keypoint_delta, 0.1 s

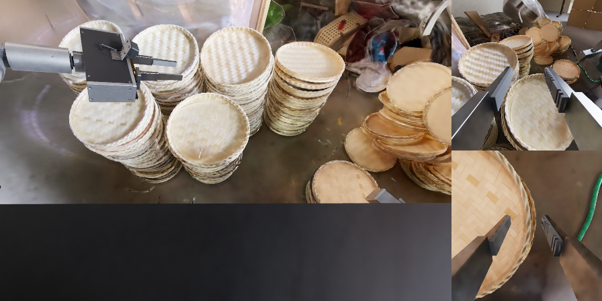R 547 783 150, 25 94 22, 66 0 -75, 39. L -119 356 385, 85 42 33, 37 0 -93, 38. Base. Camera 961, 0 89 45, 100 0 0

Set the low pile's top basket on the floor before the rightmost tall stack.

R504514499503500497497500504 L500500500498500504501500496 B500500500
